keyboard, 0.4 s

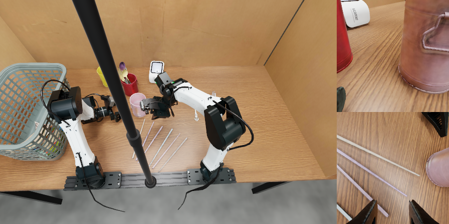R -68 708 445, -53 85 -3, -25 -12 96, 30. L -251 818 571, 88 18 44, 46 -9 -88, 94. Camera 852, 1 84 55, 100 -1 0

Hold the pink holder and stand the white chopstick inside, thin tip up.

R> d23 f13 s47 q9 l6 L> d10 f3 s29 e3
